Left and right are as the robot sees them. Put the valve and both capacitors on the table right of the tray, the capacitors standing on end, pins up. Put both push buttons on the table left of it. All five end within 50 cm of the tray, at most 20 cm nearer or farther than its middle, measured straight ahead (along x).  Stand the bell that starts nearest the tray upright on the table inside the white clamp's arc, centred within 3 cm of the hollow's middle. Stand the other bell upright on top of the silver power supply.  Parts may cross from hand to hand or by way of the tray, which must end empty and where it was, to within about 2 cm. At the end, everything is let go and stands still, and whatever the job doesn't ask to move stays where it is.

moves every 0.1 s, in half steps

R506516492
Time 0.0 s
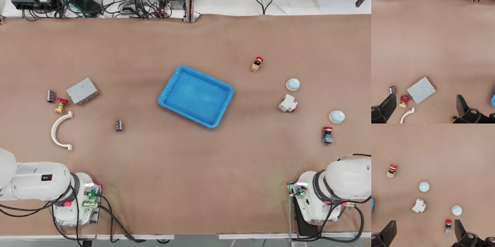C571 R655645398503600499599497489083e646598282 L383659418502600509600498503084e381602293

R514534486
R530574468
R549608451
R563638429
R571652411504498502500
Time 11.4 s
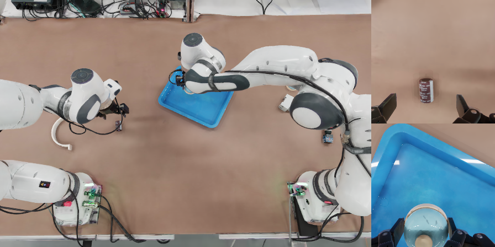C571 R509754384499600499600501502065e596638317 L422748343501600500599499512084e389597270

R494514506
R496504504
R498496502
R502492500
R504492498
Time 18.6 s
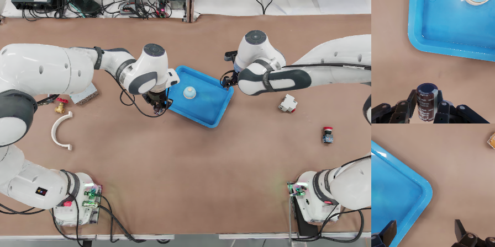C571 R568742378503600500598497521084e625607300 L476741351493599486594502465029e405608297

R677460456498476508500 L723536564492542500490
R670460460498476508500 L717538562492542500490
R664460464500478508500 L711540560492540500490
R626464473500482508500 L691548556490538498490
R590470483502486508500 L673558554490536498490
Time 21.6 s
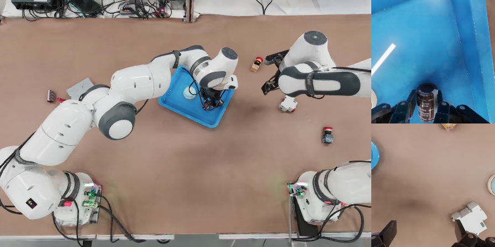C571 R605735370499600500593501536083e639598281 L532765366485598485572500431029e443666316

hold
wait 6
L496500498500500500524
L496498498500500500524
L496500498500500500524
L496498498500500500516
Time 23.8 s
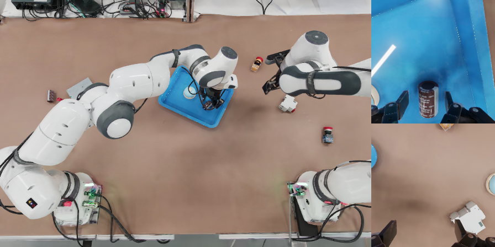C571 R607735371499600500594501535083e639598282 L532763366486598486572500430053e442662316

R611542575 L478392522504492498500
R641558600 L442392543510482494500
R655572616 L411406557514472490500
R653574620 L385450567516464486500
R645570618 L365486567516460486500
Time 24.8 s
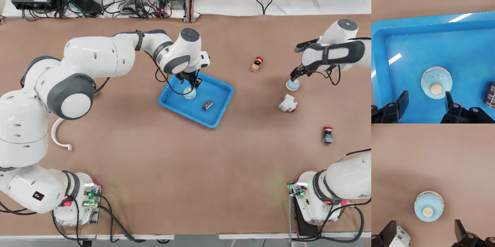C571 R647749397500600498594501534083e645607306 L506750386498600500586502449053e421634319

R498506512504494500500 L518490490498494496500
R498506508504494500500 L518490494498494496500
R498508506 L518492494498494496500
R498508504 L516492494498494496500
R498508502 L512494496
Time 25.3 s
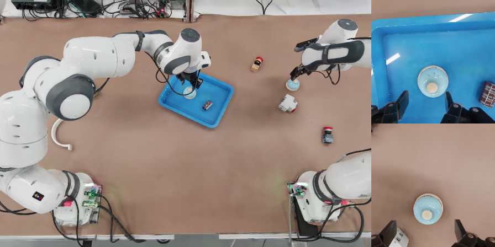C571 R647749398500600500593500536083e645608307 L508749385500600500587500451053e421633319

R498508500 L508496500
R500506498 L504500504
L500502506
L500502506
L502500504
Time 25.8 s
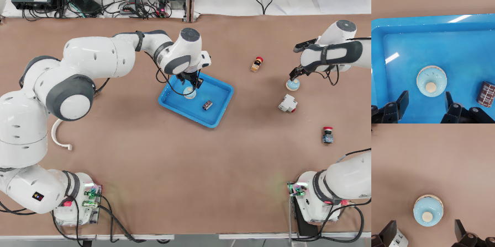C571 R647750398500600500593500536083e644608308 L508749385500600500588500452053e422633318

L504500502
L504500500
hold
hold
hold
hold
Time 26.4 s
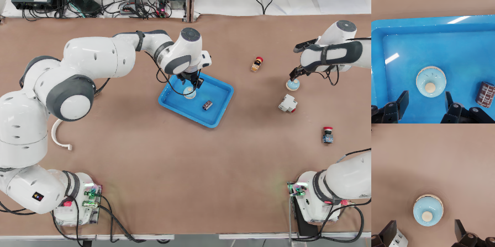C571 R647750398500600500593500536083e644608308 L508749385500600500588500452053e422633318

R498510498 L500504500500500500531
R498522498 L500504500500502500531
R498552496 L502516500500502500530
R500578498 L504530500500502500517
R500588500 L506558500500502500505
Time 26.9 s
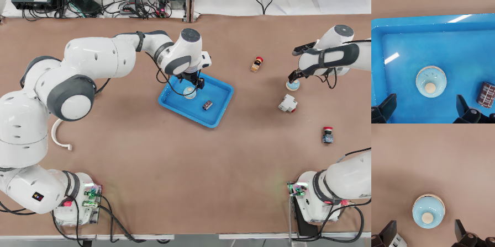C571 R647756397500600501593500536083e644610310 L508750384500600500588500452084e422634319

R500588504 L510582502
R498572508 L510588504
R496556510 L508584506
R496534514 L508566510
R494518516 L506548512
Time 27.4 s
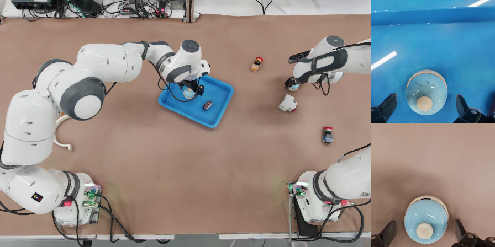C571 R647767395500600500593500536083e644615317 L509765383501600498588499452084e425640321

R494508516 L506526512
R494504516 L504512512
R494504514 L502504512
R494506510 L502500512
R494508506 L500502512
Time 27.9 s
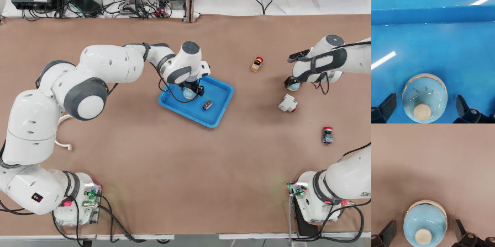C571 R647767397500600501593499536083e644615318 L509767384501600498588498452084e426642322

R496508502 L500502510
R500504500 L500504508
L500504506
R502496498 L500504504
R502496496
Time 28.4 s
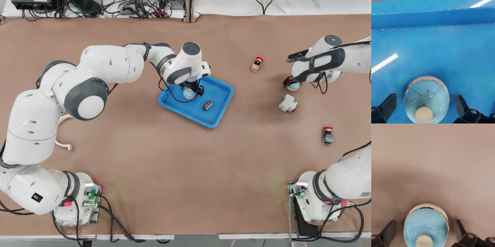C571 R646768398500600500593500536083e644616319 L509767385500600500587500451084e426642322

R502496496
R502496496
R500496496
R500496498
R500496498
R500496498
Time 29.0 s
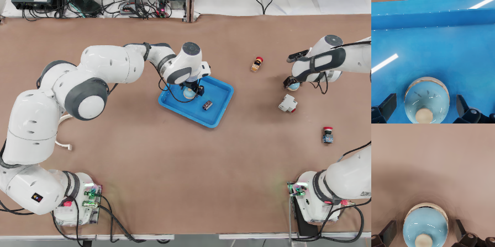C571 R647768398500600500593500536083e644616319 L509767385500600500587500451084e426643322

R500496498500500500460 L500498498498500500460
R500496498500500500460 L500498498498500500460
R500496498500500500460 L500498498498500500460
R500496498500500500460 L500500498498500500460
R500496498500500500460 L500500498498500500460
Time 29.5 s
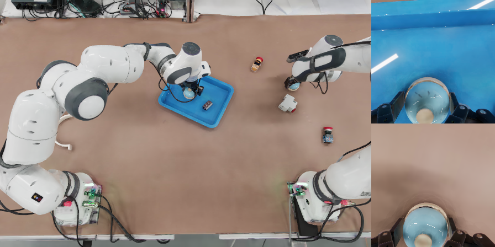C571 R647768398500600500593500536065e644616319 L509767385500600500587500451065e426643322

R500496498500500500460 L500500498498500500460
R500496498 L500500498498500500460
hold
hold
hold
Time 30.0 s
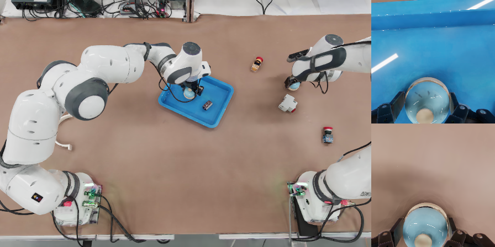C571 R646768398500600500593500536065e644616319 L510767385500600500587500451065e426643322

hold
R500480498 L498480498
R500460498 L498460498
R468422496 L466424498
R436392491 L432390499
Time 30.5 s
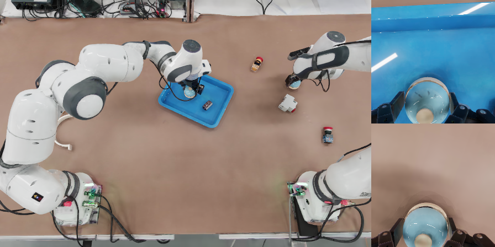C571 R645762398499600499593501537065e644613315 L509763386501600500588499452065e424640322

R388386485500504500490 L378380497
R352390478500506498490 L336382486
R326424472502508498490 L302412476
R318456472502508496490 L286440466
R320486474502508494490 L286468464
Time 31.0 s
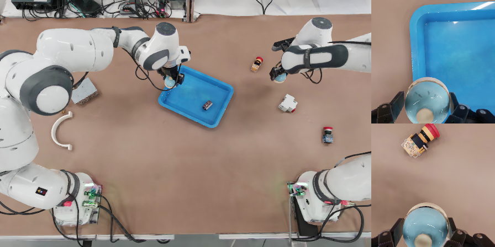C571 R615744394497600499593503536065e637606303 L482747390499600500588501452065e409623317

R326504480500508494490 L290484462
R328510488500506494490 L296490464
R326510500502506494490 L300490466
R322514508502508494490 L302488470
R316520512502508494490 L300484474
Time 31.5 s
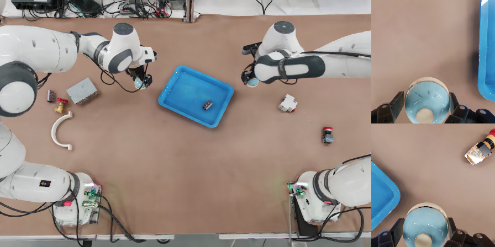C571 R580742387497600499594504534065e628607303 L445748388499600498587500451065e394612309

R312524512502508494490 L300482476
R310528514502508494490 L302482476
R310528514502508494490 L304482478506498498490
R308528516502508494490 L308482478506498498490
R308538516502508494490 L310486478506500496490
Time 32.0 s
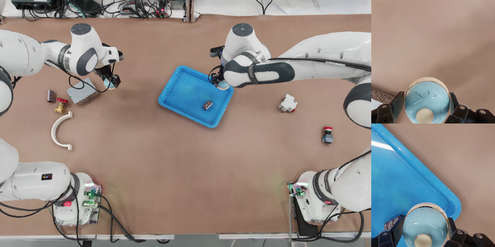C571 R545742383497600498595504532065e616615308 L408748388498600497587500451065e384606302

R306546518504508494490 L312488480506500496490
R314566518504508494490 L320494480506500496490
R322580518504508494490 L328500482506498496490
R358582522504508494490 L368498483506500496490
R390578527506508494490 L402498485506500496490
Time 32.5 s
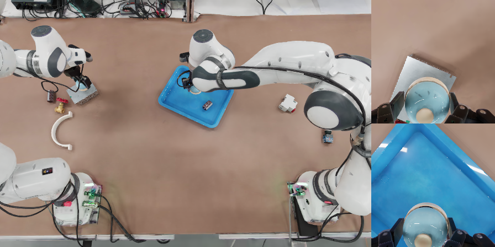C571 R514748380497600496595504531065e601630314 L374749387499600497587500451065e377605300

R436560531508508494490 L450494487506500496490
R468542532508508492490 L484494490506500496490
R488526528508506492490 L500494492506500496490
R494518524508506492490 L502494492506500496490
R496518520508506494490 L502494492
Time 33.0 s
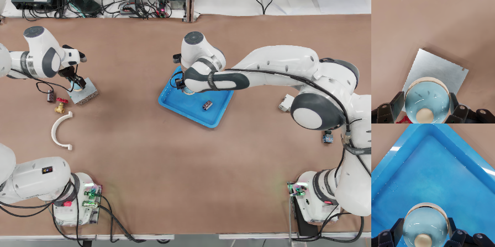C571 R508752382497600496595504529065e596637316 L370749387499600498587500451065e375605299

R498522518508506494490 L502494490
R496524514506504494490 L500492490
R494522510504502496490 L498490490
R494514506 L496488492
R496504504 L498490496
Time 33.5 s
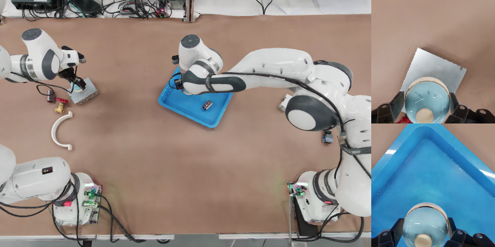C571 R508755384500600499596501528065e594640316 L370749385501600500587499451065e376605298

R500496502 L500494498
R502492502
R504492498
R504496496
R506496496 L500504502
R506498496
R504496496
R504496496
R504496496
R504496496
R504498496
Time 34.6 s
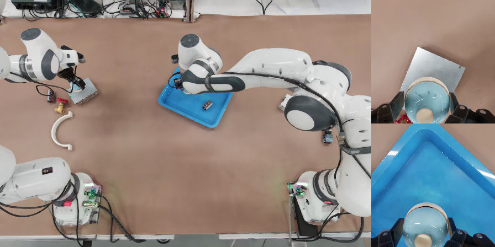C571 R507755385500600500596500528065e594640316 L370748385500600501587500451065e376604297

R504498496
R504500496
R504500496
hold
hold
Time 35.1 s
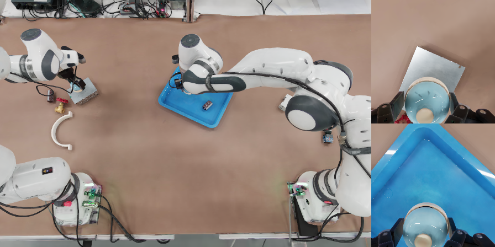C571 R508754384500600499596500528065e594640316 L370748385501600500587500451065e376604297

L498500504
L498498504
R496500500 L498498504
R496500500
R496500500
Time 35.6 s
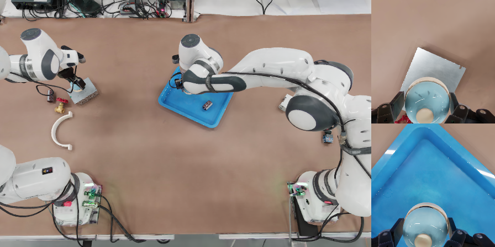C571 R508754384500600499596500528065e594639316 L370748385500600500587500451065e376604298

R496500500
R496502502
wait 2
R496520502 L502516502
R496540502 L502530504
R496558502 L502542504
R496570504 L502550506
R494568506 L502546506
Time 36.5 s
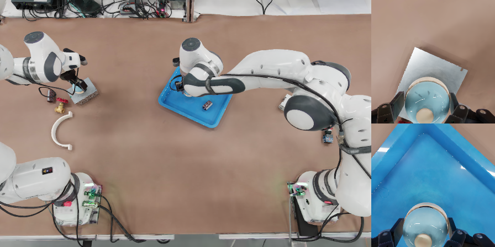C571 R508760383499600499596501528065e594641317 L371754385502600500587498451065e375606301

R494560508 L500538506
R494544510 L500526506
R494530514 L498516506
R494518514 L498508506
R494512516 L498502506
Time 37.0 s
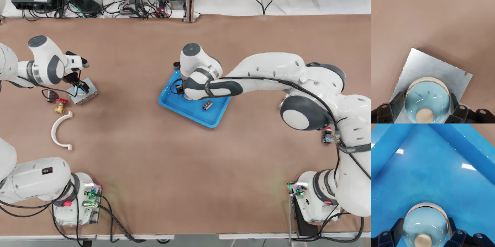C571 R509766382499600498596501528065e593644318 L371758385502600499588497452065e374608305

R492512516 L498500504
R492512514
R492512514
R494512514
R494510512
R496508508
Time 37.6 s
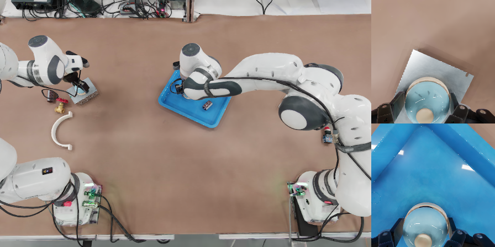C571 R508767384499600499596501528065e592646319 L371758386501600500587499451065e374609305

R498504504
hold
R500496498
R502496498
R502498496
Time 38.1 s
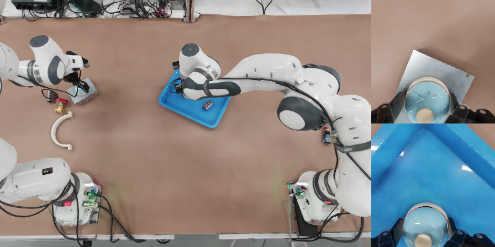C571 R507767385499600500596501528065e592647319 L370758386501600500587500451065e374609305

R502498496
R504498496
R504498498
R504498498
R504498498
R504496496
R502496496
R502496496500502500519 L500498498500500500519
